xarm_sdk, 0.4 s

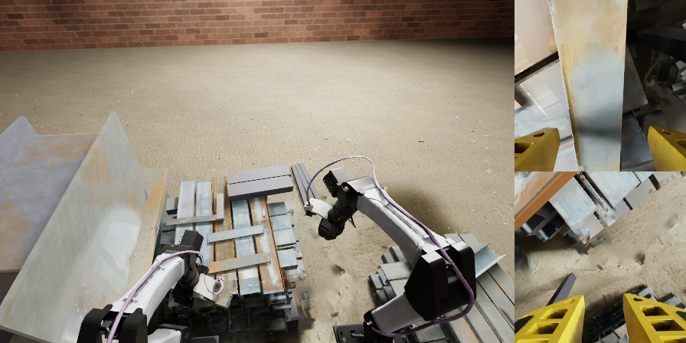R 282 -185 164, 10 18 -98, 85 -53 -1, 29. L 164 250 46, -1 -1 -100, -94 35 1, 64. Camera -110 63 858, 70 -4 -71, -7 -100 -1
right.set_servo_cartesian([282.4, -185.3, 163.9, -179.6, -11.8, 57.6])
right.set_gripper_position(257)
left.set_servo_cartesian([163.5, 250.4, 46.1, 179.6, -0.5, -110.7])
left.set_gripper_position(574)

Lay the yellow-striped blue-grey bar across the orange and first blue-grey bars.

right.set_servo_cartesian([282.3, -185.1, 163.9, -179.5, -11.8, 57.6])
right.set_gripper_position(253)
left.set_servo_cartesian([167.8, 251.0, 33.9, 180.0, -0.1, -110.9])
left.set_gripper_position(577)
